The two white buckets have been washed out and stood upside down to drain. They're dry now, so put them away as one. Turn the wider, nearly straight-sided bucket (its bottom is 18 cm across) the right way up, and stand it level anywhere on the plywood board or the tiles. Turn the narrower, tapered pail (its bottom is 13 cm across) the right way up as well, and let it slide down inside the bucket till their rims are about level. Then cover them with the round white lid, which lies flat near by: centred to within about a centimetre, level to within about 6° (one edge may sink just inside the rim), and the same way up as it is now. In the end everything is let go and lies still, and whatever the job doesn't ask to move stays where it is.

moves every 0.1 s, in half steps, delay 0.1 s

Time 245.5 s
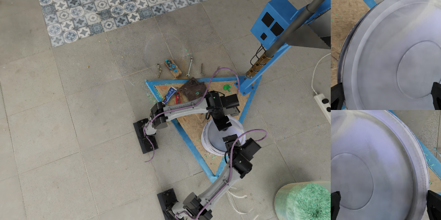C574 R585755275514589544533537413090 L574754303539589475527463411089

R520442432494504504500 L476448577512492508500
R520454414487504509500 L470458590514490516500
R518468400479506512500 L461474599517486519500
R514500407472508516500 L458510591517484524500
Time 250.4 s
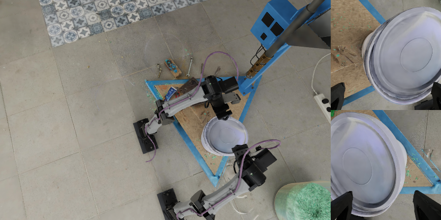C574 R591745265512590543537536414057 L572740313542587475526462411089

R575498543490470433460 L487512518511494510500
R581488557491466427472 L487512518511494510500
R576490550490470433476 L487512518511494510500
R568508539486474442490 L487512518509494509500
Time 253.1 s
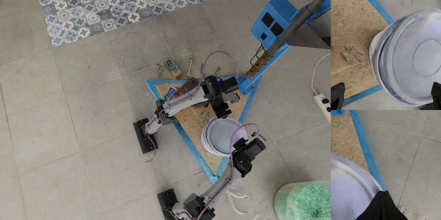C574 R607757279546577544568501427000 L571741316540590481529468410089

R481530489490500511500 L494500499
R483530489491500509500 L494498499
R483530489493500510500 L495498497
R483528489493500510500 L494498499
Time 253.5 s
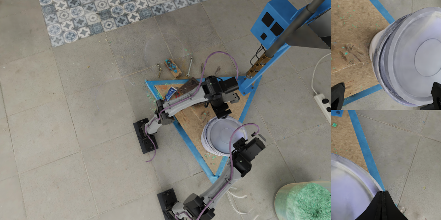C574 R607757279547577544568501426000 L571742316539590481529468410089

R483528489493498510500 L494498499
R483528489490498511500 L495498497
R483528489490498511500 L495496497
R483528489490498511500 L494496499
R483528489490498511500 L494496499
R483528489490498511500 L495496497
R483528489490498511500 L495496497
R482524496490498511500 L494496499
R482518500490498511500 L494496499
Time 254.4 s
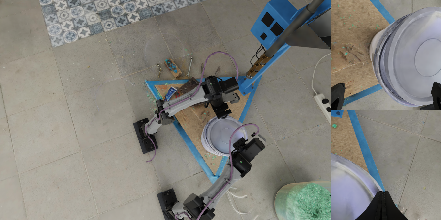C574 R607757279547576544567501426000 L571742316539590481529468410089

R480516504491498509500 L495496497
R482516509494498508500 L495496497
R486516511497500507500 L495496497
R484516514497500507500 L495496497
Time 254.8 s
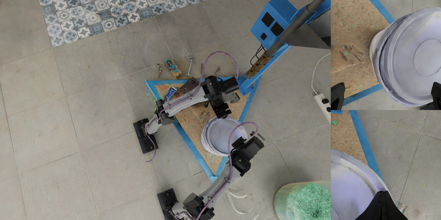C574 R606757279546578542567500426000 L571742316539590481529468410089

R486516515497498507500 L495496497
R488516516497498507500 L495496497
R497512512 L495496497
R506502510 L495496497
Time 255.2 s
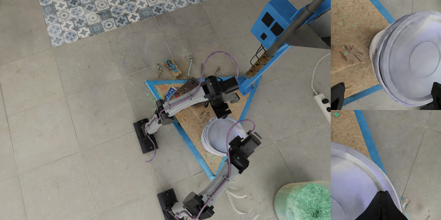C574 R602759280543581540568500427000 L571742316539590481529468410089

R506502510 L495496497
R506502510 L495496497
R506502510 L495496497
R506502510 L495496497
R506502510 L495496497
R506502510 L495498497
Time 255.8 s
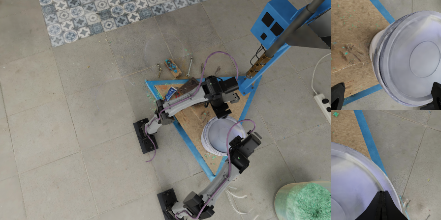C574 R602759280543581540568501426000 L571742316539590481529468410089

R507502508 L495498497
R505502507 L495498497
R505502507 L495498497
R505502504 L495496497
R505502504 L494498499
R504502506 L495498497
R504502506 L495498497
R504502506 L494498499
R505502504 L495498497
R505502504 L495498497
R505502504 L495498497
R505494503 L495498497
R507488503 L495498497
R506474501 L495498497
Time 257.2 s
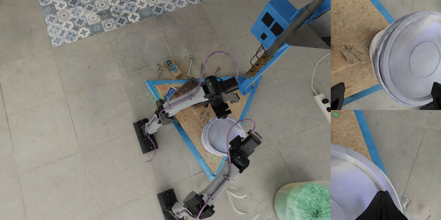C574 R603759281542581540568501426000 L571742316539590481529468410089

R506462496 L495498497
R507446481504500497527 L495498497
R509428469504500495527 L494498499
R514414449506500492540 L494498499
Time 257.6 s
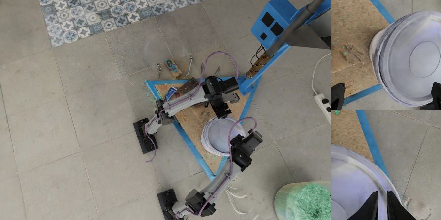C574 R602759281539583539568502427018 L571742316539590481529468410089

R524404436508500488532 L495498497
R531408426509502486540 L495498497
R530406424510502485537 L495498497
R519408447511500483523 L495498497
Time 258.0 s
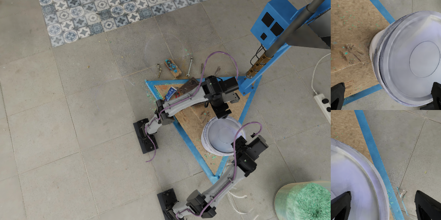C574 R604757274535586537568504426075 L571742316539590481529468410089

R511406468512498479507 L495498497
R507404481513498477500 L494498499
R507408486514498476500 L495498497
R508410484514500476500 L496498498
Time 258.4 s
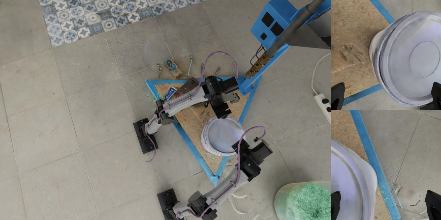C574 R605756270534587536567504426089 L571742316539590481529468410089

R510412485514500476500 L496500498
R510412485514500476500 L496498500
R509412486514500476500 L496500498
R509412486514500476500 L495500497
R510412485514500476500 L496500498
R510412485514500476500 L496500498
R510412485516500477500 L496500498
R509414486515500478500 L496500498
R510412485516502477500 L496500500
R510412485514502476500 L496500498
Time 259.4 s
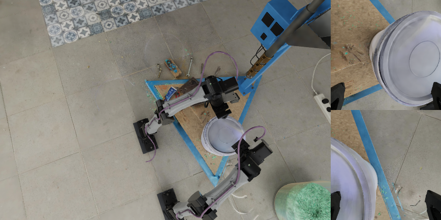C574 R605756270533587536568504427089 L571742316539590481529468410089

R500500500500500500500 L496500498
L496500498
L496500500
R505480498503500493500 L496500498
R507464495507502490500 L496500498
